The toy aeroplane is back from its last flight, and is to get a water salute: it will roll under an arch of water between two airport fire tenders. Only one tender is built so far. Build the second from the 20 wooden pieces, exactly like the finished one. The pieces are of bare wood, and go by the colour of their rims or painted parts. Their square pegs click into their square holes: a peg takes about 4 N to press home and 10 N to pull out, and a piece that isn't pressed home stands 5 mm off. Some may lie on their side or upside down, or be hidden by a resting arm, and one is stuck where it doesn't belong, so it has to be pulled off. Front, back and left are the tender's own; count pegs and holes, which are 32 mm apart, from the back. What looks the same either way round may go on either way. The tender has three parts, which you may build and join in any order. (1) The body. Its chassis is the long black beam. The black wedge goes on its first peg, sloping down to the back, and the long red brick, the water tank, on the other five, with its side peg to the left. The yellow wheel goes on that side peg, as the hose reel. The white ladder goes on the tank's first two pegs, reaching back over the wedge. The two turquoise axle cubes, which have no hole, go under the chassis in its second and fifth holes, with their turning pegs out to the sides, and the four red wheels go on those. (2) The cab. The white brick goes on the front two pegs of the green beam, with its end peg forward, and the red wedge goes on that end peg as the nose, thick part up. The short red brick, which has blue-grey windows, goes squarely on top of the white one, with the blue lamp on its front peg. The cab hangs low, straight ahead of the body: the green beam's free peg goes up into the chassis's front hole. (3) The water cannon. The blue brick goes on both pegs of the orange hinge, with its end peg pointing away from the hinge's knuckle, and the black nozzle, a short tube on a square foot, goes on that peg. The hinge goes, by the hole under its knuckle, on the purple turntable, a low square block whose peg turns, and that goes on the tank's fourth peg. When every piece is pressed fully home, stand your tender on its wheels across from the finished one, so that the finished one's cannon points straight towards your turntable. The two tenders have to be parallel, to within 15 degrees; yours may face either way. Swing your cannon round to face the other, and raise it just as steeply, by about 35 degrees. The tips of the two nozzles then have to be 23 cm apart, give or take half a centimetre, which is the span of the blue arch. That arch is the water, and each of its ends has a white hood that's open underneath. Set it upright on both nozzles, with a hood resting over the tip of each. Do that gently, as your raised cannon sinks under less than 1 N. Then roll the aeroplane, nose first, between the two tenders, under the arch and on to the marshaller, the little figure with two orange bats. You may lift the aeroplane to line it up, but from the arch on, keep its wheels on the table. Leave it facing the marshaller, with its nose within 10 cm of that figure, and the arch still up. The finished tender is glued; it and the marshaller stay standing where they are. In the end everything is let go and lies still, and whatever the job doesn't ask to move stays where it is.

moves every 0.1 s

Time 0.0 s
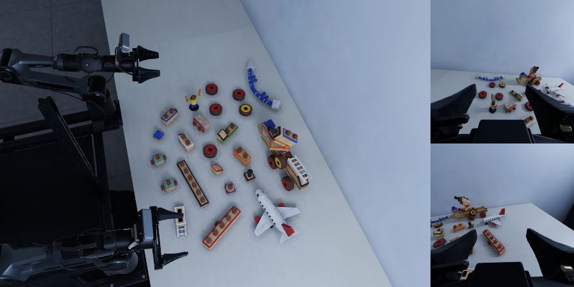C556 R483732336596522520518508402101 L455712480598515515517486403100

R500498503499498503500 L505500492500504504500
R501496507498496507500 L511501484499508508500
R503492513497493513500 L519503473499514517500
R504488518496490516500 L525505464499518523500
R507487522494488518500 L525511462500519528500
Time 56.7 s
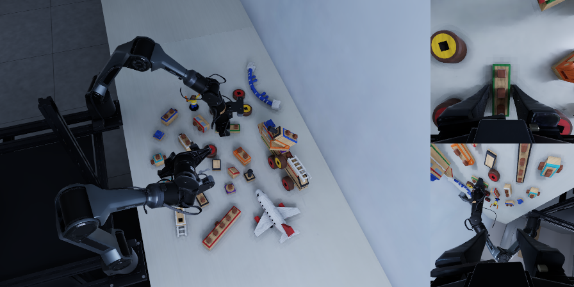C556 R479723399490550586412536469061 L517779458525597501501501400047

R515557471476467463500 L497489500
R519558465475462461500 L495483500
R522553461475458463500 L493472498500501500500
R525550458475456465500 L491461497
R528544456476454468500 L496454488499503497500
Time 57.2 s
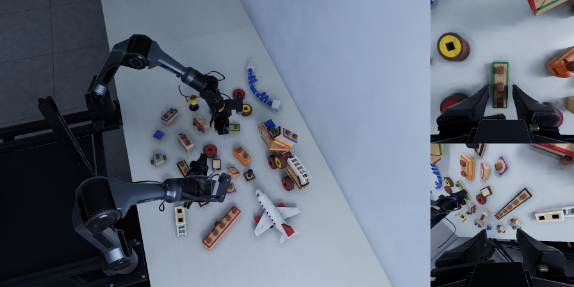C556 R486745384485583553475549416061 L516774458526597501500501400047

R531541454476452470500 L500453480499505495500
R534537453476450473500 L502458479499506495500
R536534452476448475500 L503462481499505495500
R538530453476448479500 L503470489499503497500
R540528454476448482500 L502477495
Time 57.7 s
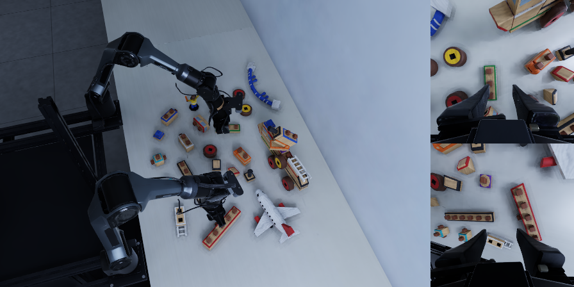C556 R498758368493598519545520413061 L516765451530595499495500400047

R532528464481460488500 L501482498
R524528474486471492500 L500483499
R513523486492484496500 L501483499
R506518493496492499500 L501486499
R501512495498497501500 L501491499
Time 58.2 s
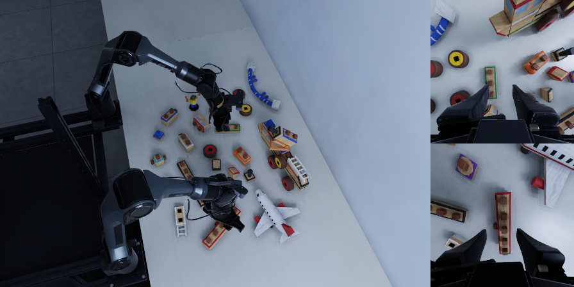C556 R508766358502600500576499435061 L517761451531595499494500400047

R498509496 L500496500
R498507496
R498506496
R498506496
R498505497
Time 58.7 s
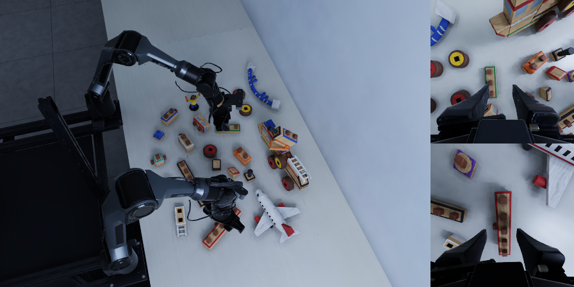C556 R508768358500600500576499435061 L516761451531595498494500400047

R498504498
R499502499
hold
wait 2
R500509500
R500518501501499500500
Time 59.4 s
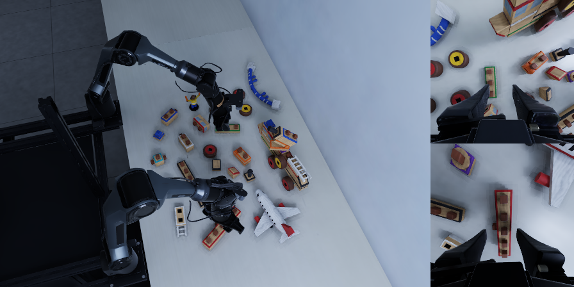C556 R507769357500600499577500436061 L516761451531595498494500400047

R500523501
R501522501
R501516501
R501511501
R500505501
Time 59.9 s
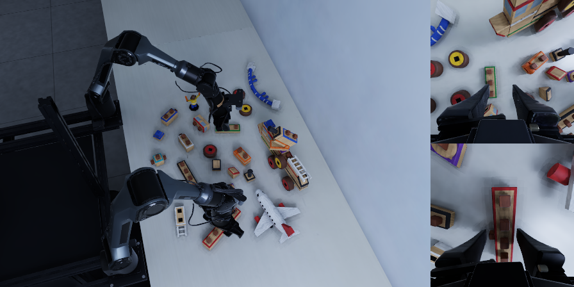C556 R507777357500600499578500437061 L516761451531595498494500400047

R500502502
hold
hold
R499500501500501500469
R499500502500501500469
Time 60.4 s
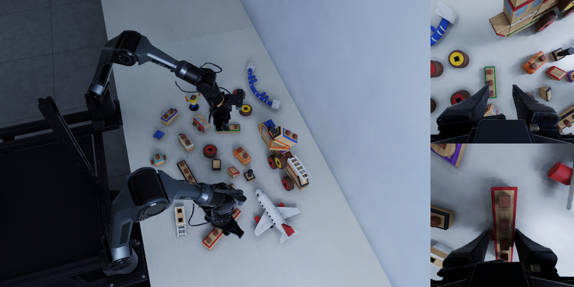C556 R507778357500600499578500437046 L516761451531595498494500400047

R499500502500501500482
R500500501500501500489
R500500501500501500489
R500500501500501500489
hold
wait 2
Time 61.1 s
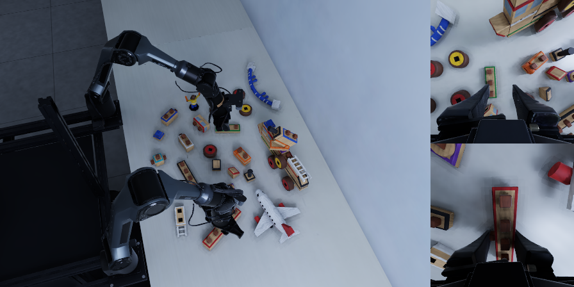C556 R507778357500600499577500436043 L516761451531595498494500400047

hold
R500494500 L496502497498505501500
R499487499500499500490 L493504495497510502500
R492471511501486503490 L486508489494519502500
R487456523502473504490 L480513486492525503500
R476453547505459504490 L478514483491529500500
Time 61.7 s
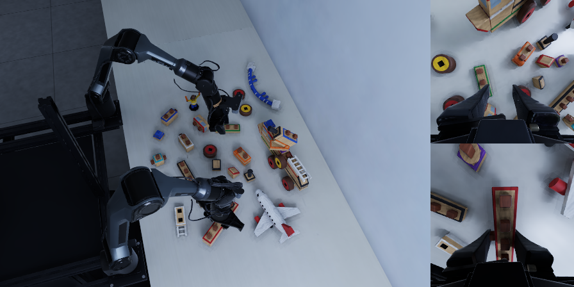C556 R506772359498600499583501444043 L514761447528595487477493403047

R467458565508451504490 L479512482490530497500
R458471574508449502490 L483507483490528493500
R453479576508450500490 L486504484490527490500
R452492569503449496490 L490501488491524487500
R453501563499447493490 L493500490492522485500
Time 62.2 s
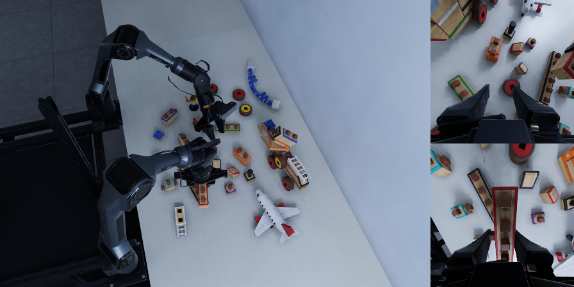C556 R491762388495600506599505509043 L507763438526588461439484422047

R465513543496457493490 L495500494494517486500
R479520526495467493490 L496500496495514487500
R493517512497482495490 L497500499497509490500
R500511507500491496490 L497501500498506493500
R502504503501496498490 L497503501499503497500
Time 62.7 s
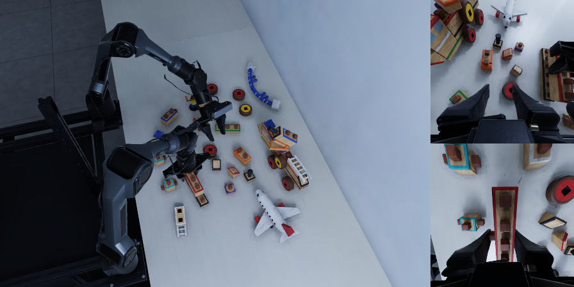C556 R480769400499600499588501547043 L507760435534579449422494437047

R502501501501497499490 L497504502
R502499500500497499490 L495505502
R501499499500497499490 L495505502
L495505502
R502499499 L496504501
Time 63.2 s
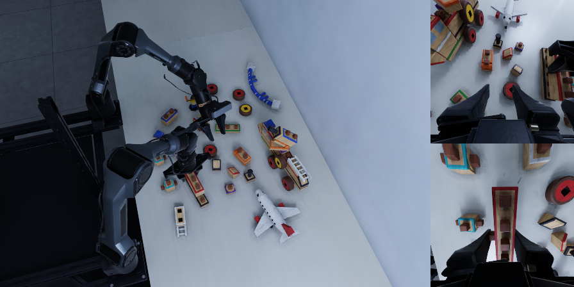C556 R480770400500600499588501548043 L507761436535579449422494437047

L497503500
L498502500
L498501500
hold
hold
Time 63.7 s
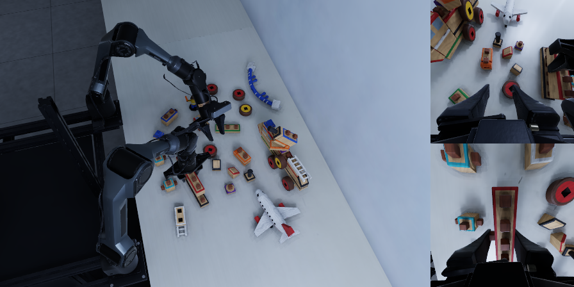C556 R481770400500600499587500549043 L506761436534579449423493437047

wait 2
R499501501
R497503502
R499504501
R500504500
R500505499
R499507499
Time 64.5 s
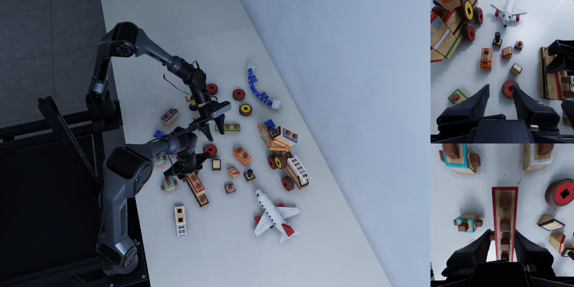C556 R481770400501600500587499550043 L506761436534579449423493437047

R499506499
R499505499
R499504499
R499504499
R499504499
R500503499
R500502499
R499502499
R500502499
R500502499
R500502499
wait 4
R499500500
R499499501
R498500502
R496500502
R497500502
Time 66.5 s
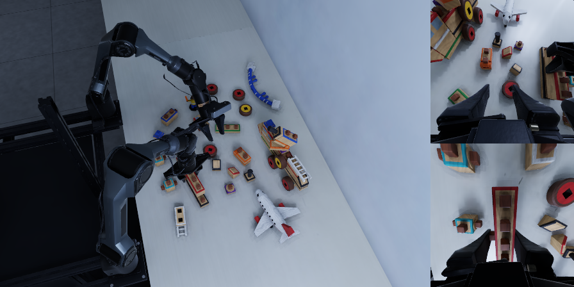C556 R480771400501600500587499550043 L506761436534579449422493437047

R497500502
R498500502
R500495502
R501496502
R502496501
R502496501
R502497501
R501497501
R501496502
R501496502
R501497502
R501497502
R501497501
R501497501
R501497501
R501498501
R501498501
R501498501
R501498501
R501498501
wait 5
R498508496499500501490
R496517491496499502490
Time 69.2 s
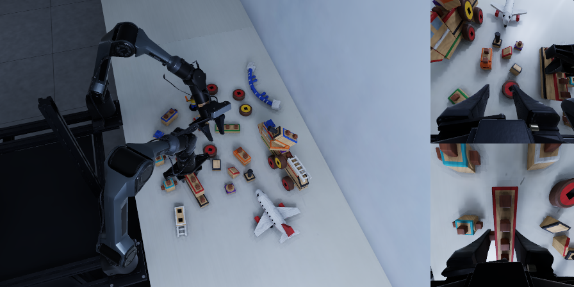C556 R480772400501600499587500550043 L506761436534579449422493437047

R493522486494499503490
R491525481491499505490
R488528477490500506490
R486532474488500507490
R485535471487500507490
R483537468486500508490
R483538468486500508490
R482539466485500508490
R480541464484500509490
R479542462483500509490
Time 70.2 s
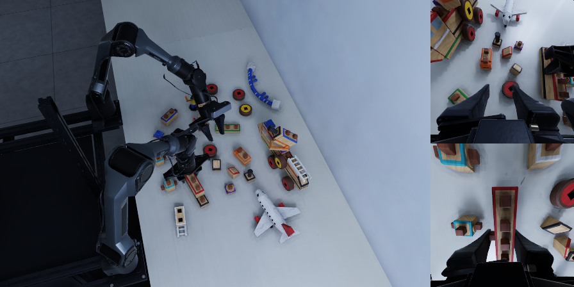C556 R480773400501600500587500550043 L506761436534579449422493437047

R480540463484500509490
R480538464484500509490
R480538464484500509490
R481538464484500509490
R485528472488500507490
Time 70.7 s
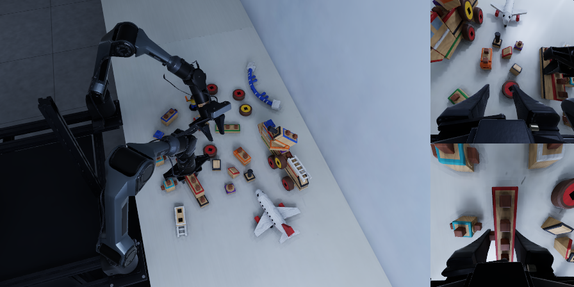C556 R480774400501600499587500550043 L506761436534579449422493437047

R489519479492500505490
R492513486494500503490
R496505492497500502490
R498499497499500501490
R501494502502500499490
R501495501
R501496500
R500499498
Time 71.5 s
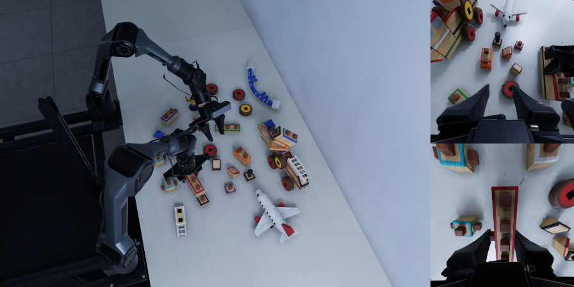C556 R480773400501600500587499550043 L506761436534579449422493437047

R499501498
R499501498
R499501498
R499501498
R499500498
R499500498
hold
R500501500 L501491511500497499500
L501483521499493498500
R500501500500500500516 L500479526499492498500
R500501500500500500516 L499481525500492498500
